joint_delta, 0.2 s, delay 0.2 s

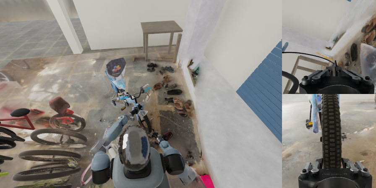R joints -66 66 8 74 20 6 -7, 485 -168 274, 82 37 -44, 39 -92 -5, 46. L joints 22 -69 19 -70 34 -12 6, 679 -75 540, 67 -72 -18, -35 -10 -93, 8. Camera -130 -27 1670, 67 -4 -74, -9 -100 -3

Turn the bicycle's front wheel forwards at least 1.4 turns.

R544534479379484543485499 L494496495492497494491492
